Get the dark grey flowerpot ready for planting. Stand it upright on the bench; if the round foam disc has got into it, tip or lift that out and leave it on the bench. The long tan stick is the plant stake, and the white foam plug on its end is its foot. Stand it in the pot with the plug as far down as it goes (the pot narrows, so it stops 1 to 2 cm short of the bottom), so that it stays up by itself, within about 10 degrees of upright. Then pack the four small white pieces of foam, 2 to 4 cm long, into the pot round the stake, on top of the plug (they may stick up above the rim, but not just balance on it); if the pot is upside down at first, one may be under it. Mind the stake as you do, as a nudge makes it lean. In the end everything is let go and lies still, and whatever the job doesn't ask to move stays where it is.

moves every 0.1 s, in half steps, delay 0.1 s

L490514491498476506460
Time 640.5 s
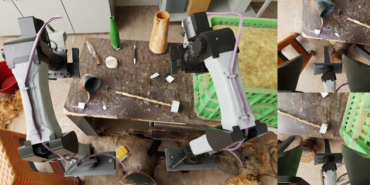C562 R548642343499590544600499505087 L435640338499588548600498504087

L478528483496452513460
L481544493506440523465
L487546502516436530486
L496552520527438535492
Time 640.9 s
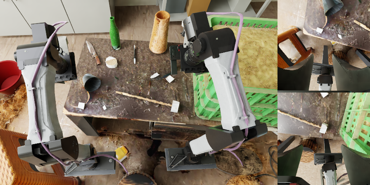C562 R548642343499590544600499505087 L435648339486588545598505520038

L500556535535438537500
L505558547539436536500
L506558552544436536500
L512554560553432534500
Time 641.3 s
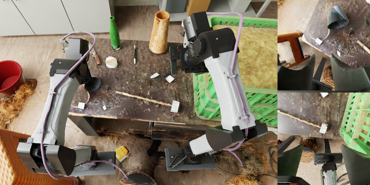C562 R548642343499590544600499505087 L440661347461576552589515544035

L517562565555432533500
L529572571557436527500
L539574574560440524500
L547570576561444518500
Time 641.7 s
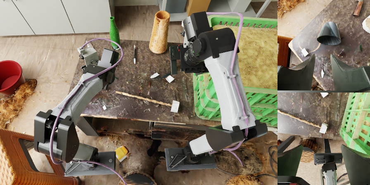C562 R548642343499590544600499505087 L450678361435554554569512571035

L550564579563450512500
L542544570546466515500
L534528556521480521500
L505514535509488519500
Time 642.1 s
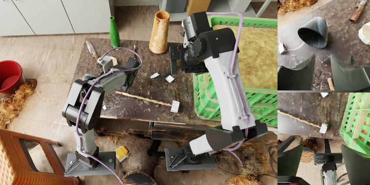C562 R548642343499590544600499505087 L457695369421541546554512583035

L487512523508490515500
L482498518510494509500
L489492522513494504500
L490488520513496504500
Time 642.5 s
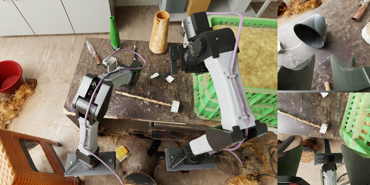C562 R548642343499590544600499505087 L457698370419538544552513584035

L490488520513496504500
L491488516509496505500
L489490509507498506500
L491490510507498506500
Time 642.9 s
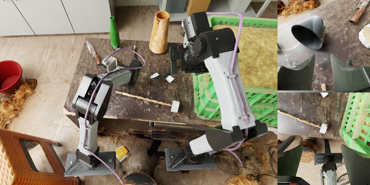C562 R548642343499590544600499505087 L457698372419537545552509585035

L491490508505498506500
L488490505502498507500
L491492504503498505500
L494494505
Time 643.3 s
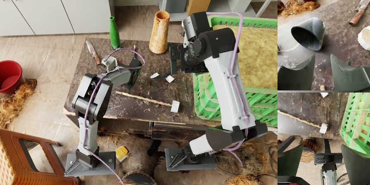C562 R548642343499590544600499505087 L456697372418535545551508586035

L499498504
hold
hold
hold
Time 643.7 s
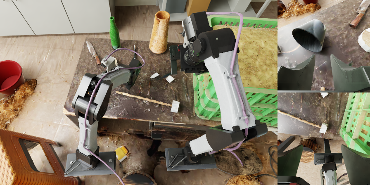C562 R548642343499590544600499505087 L455697373418534545551509586035

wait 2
L497500495491504504500
L495500490481508507500
L490506485476512510500
L487510480474516511500
L483516474474518509500
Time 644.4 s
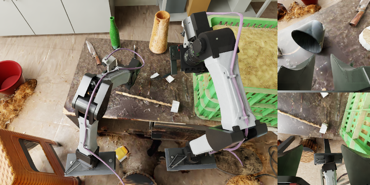C562 R548642343499590544600499505087 L455699373418534546554517583035

L480510475478520504500
L484502483484520499500
L487500488486522498500
L489506495493520496500
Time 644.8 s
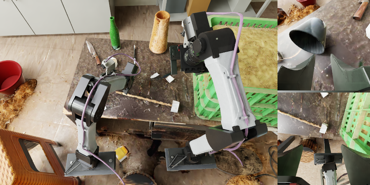C562 R548642343499590544600499505087 L452702372421535551559521578035

L487512496495520494500
L482512503500514494500
L480508511502510492500
L481502515507506492500
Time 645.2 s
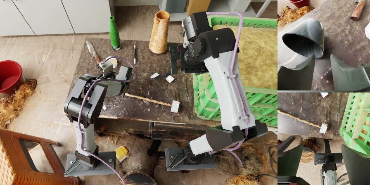C562 R548642343499590544600499505087 L449705374425535557564516575035

L485502515507504492500
L493504508504504495500
L499506504502504494500
L503510497499506496500
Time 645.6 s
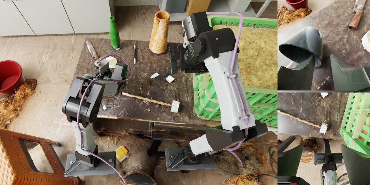C562 R548642343499590544600499505087 L446704378426532559564509576035

L504512495497506497500
L504514493495506496500
L504512493495504496500
L504512493495504496500
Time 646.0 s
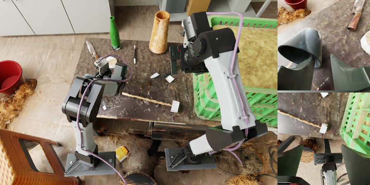C562 R548642343499590544600499505087 L446704378426532559564508576035

L504512493495504496500
L504506495497504497466
L505498497501502496466
L513472506491516502485
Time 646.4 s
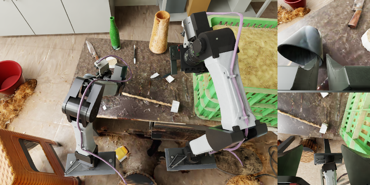C562 R548642343499590544600499505087 L446705378427534559565509575011

L523450513480530505494
L544438513464552508494
L562424516457566511494
L575426520454576514494
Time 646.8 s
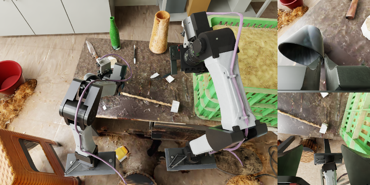C562 R548642343499590544600499505087 L448704376435542563575524562007

L585434524456582514494
L593442525454586516494
L593446523454588516494
L593444525456588516494
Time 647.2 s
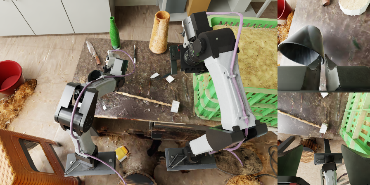C562 R548642343499590544600499505087 L457701375455560566588544519007

L593444525456588514494
L591452524456586516494
L589464524456584516494
L584482518453580518494
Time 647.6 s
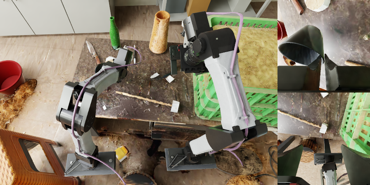C562 R548642343499590544600499505087 L468695376476577559581550469007

L582486513452578515494
L577484514457572512494
L575480515461566512494
L564482508464556508494
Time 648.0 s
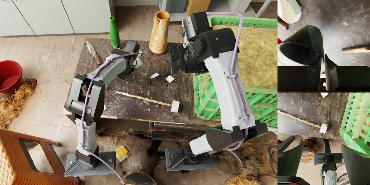C562 R548642343499590544600499505087 L476695375484591538557539428007

L558484502469546508494
L542494493476534505494
L532504489480524505494
L523506492487514502494
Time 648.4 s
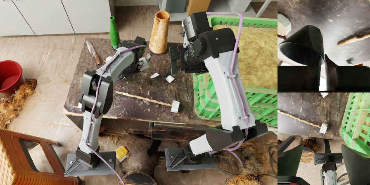C562 R548642343499590544600499505087 L481695372483597520537524410007

L521504500496508499494
L520498504501506496494
L519492506504504495494
L519492506504504495494
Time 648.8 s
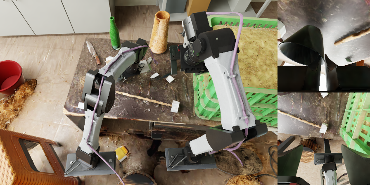C562 R548642343499590544600499505087 L481697371482597516535521409007

L519492506503504497494
L519492506503504497494
L519492506503504497494
L517492505503504497494
L511494505
L505496504
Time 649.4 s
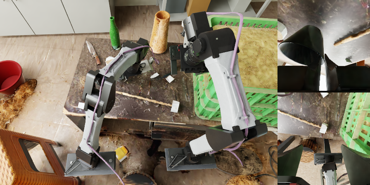C562 R548642343499590544600499505087 L483696371484597517534522408007

hold
hold
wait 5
L496514493
L492528485499498504494
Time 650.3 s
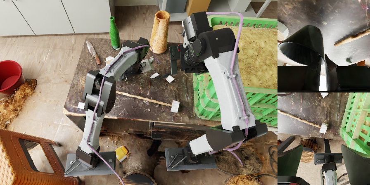C562 R548642343499590544600499505087 L484696372484597518533522408007

L492538483499500504494
L494536484499500502494
L498522493
L495514494502498501494
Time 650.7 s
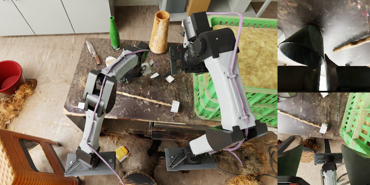C562 R548642343499590544600499505087 L484702372484597518533522408007

L495510494
L494508492502498501494
L493508490
L493508488
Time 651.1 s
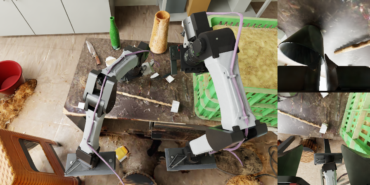C562 R548642343499590544600499505087 L484702373484597521533525409007

L492508485
L492508485
L491508487496498501528
L493508488496498501528
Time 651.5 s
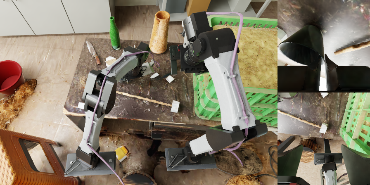C562 R548642343499590544600499505087 L484702373485596522533526409010

L496502493498498499521
L499492502502496499500
L508466507506496495500
L515444506508496494500
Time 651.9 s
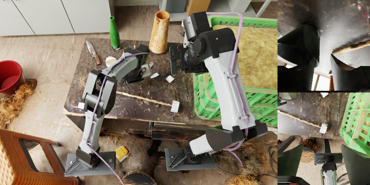C562 R548642343499590544600499505087 L483704371484597519533524409034

L520420502510496493500
L525400499513496489500
R500502500499494498500 L488408484513486485500
R502506501497488495500 L449418475512474481500
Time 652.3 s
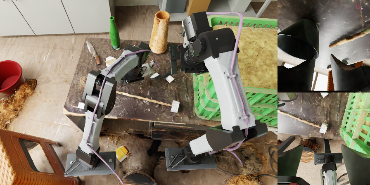C562 R548642343499590544600499505087 L484698368483597516535521409034

R491528502491470489460 L396442470512460479500
R479550502482454482460 L358470473511450476500
R459584505471436477475 L346486485515444475500
R441606508464424473500 L349488490517446476500
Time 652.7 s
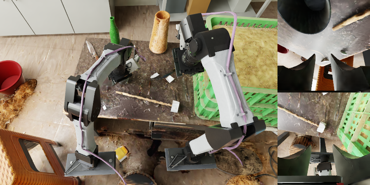C562 R546649344499593537597492522046 L462692362490598517559520422034

R433620510460414472500 L360484495521450479500
R428622510462412472500 L368480497522452481500
R428622510462410472500 L394480499518462487500
R429622509462410472500 L415478500517470490500
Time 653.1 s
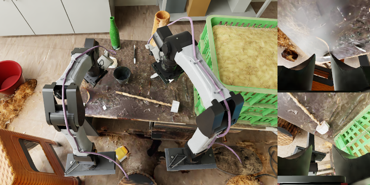C562 R534669346503599516577488563045 L438692360492597523581519445034

R429618507464416475500 L447480503514482494500
R432616505465422477500 L467478507514488496500
R442598500470438481500 L485478508511494499500
R448580500477452485500 L493478508511496499500
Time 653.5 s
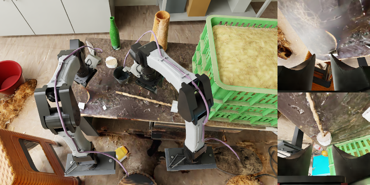C562 R523690345515599495544497590045 L431692360493597525586519452034

R466554503489470495500 L495478509509498498500
R480538505496482499500 L496478507508498500500
R492524506501490502500 L495478509510498501500
R495522503500494500500 L495478509510498501500
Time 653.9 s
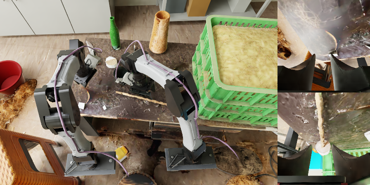C562 R518697346517598494534500594045 L431692360493597525586519452034

R499516498 L496480507508498500500
R499512498 L497488503
R499512496 L497494503
R499512496 L499496504
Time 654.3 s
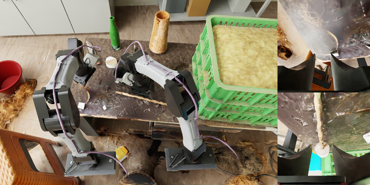C562 R518698347516598494534500594045 L431690361493596528586520453034

R499510496 L499496504
R499510496 L501496504
R501510496 L501496504
R501506496 L501496504
L499496504
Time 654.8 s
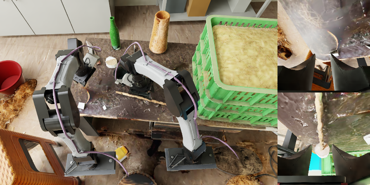C562 R518699346517598494532501595045 L431690361493596528586520453034

L499496504
L499496504
L499496504
L499496504
hold
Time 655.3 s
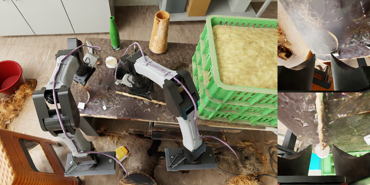C562 R518699346517598493532501595045 L431690361493596528586520453034

hold
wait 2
R506518493498500499500
R513536485495500496500
R513546483495500496500
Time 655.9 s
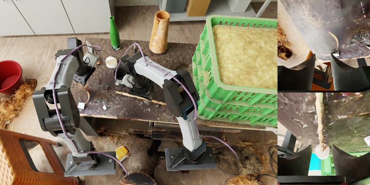C562 R519702345518598492532501595045 L431690361493596528586520454034

R509548490
R506544495
R507540498500502500500
R503526503
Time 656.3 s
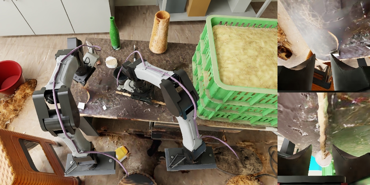C562 R520711344518598492532502595045 L431690361493596528586520454034

R501516504501502502500
R500508506
R501502504
hold
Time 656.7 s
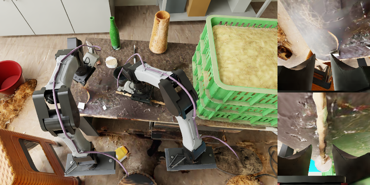C562 R519713344518598493532501595045 L431690361493596528586520454034

hold
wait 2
R498498506501500502460
R496496507503500503460
R491460508509510505477
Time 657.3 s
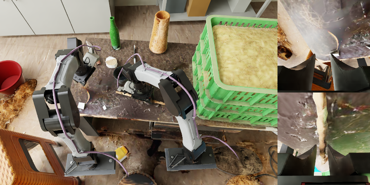C562 R519713344518598493532501595014 L431690361493596529586520454034

R487426511516520509487
R492378500531534515487
R496338493546546522487
R504330485565556527490
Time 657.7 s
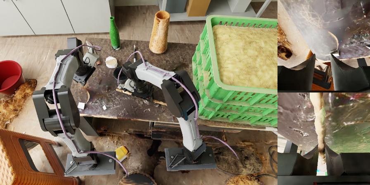C562 R519701343513599499542495590014 L431690361493596529586520454034

R515354475573564527490
R513382477577566529490
R509394492583566530490
R493398517584564533490
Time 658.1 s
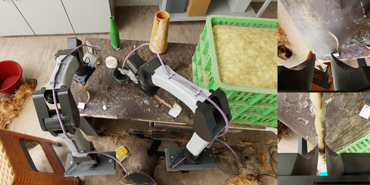C562 R519681340501593537568472568014 L431690361493596529586520454034

R486398533586560533490
R469408556580556532490
R460418567577550529490
R450430586569546526490
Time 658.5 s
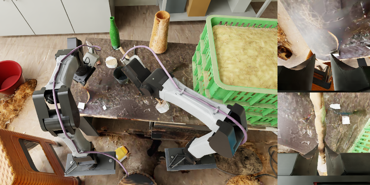C562 R509667349496568573587466537014 L431690361493596529586520454034

R446444593562544522490
R446454599555544518490
R439440601557540521490
R438426601557538525490
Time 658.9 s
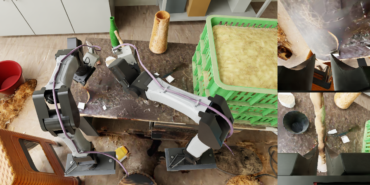C562 R498664363502546589594469514014 L431690361493596529586520454034

R440426593553534526490
R444436578545528525490
R448444566538522528490
R465464542527516522490
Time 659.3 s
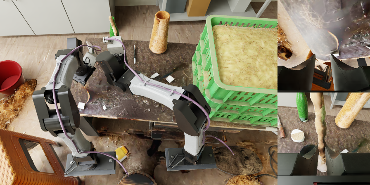C562 R484658380509522597599485494014 L431690361493596529586520454034

R481480524520512518490
R495482511515508515490
R499480504511506512490
R504486499507506506490
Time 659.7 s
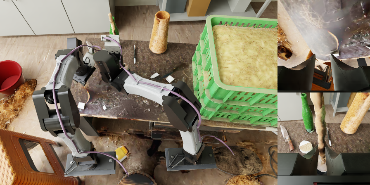C562 R479656385511512599599498489014 L431690361493596529586520454034

R506494495504506501490
R506498495
R506500495
R506500495
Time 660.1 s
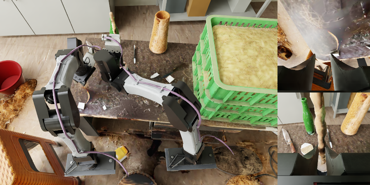C562 R480655385513511599599499488014 L431690361493596529586520454034

R503500497
hold
hold
hold
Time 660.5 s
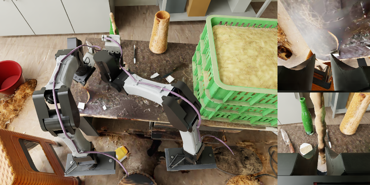C562 R480655385514510598599498486014 L431690361493596529586520454034

hold
hold
R496524499498500501490
R492548498494500505490
R492566498493500502490
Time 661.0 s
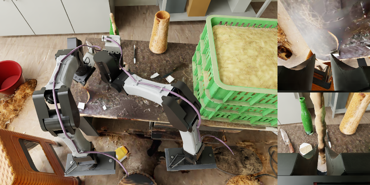C562 R480657385514511598599498486014 L431690361493596529586520454034

R494570498495500503490
R496560499
R498550499
R498536501
